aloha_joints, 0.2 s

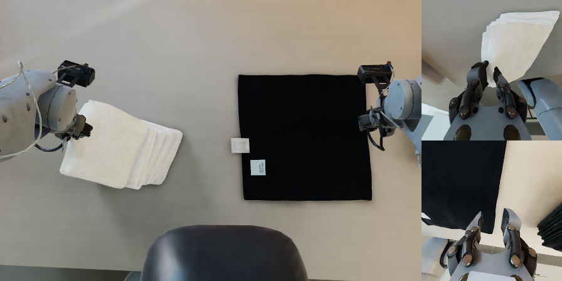R joints 0 -40 -24 -68 15 8 59, 452 -360 52, -1 9 -100, 12 -99 -9, 41. L joints -45 -54 72 -102 -45 10 -40, 386 303 165, -1 0 -100, -25 -97 0, 9. Camera 189 7 1271, 17 1 -99, 5 -100 0
[-0.784, -0.947, 1.252, -1.773, -0.780, 0.182, -0.694, 0.08, 0.004, -0.701, -0.416, -1.183, 0.266, 0.144, 1.029, 0.34]

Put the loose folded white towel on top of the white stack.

[-0.745, -0.937, 1.245, -1.746, -0.759, 0.176, -0.683, 0.00, 0.004, -0.701, -0.416, -1.183, 0.266, 0.144, 1.029, 0.33]
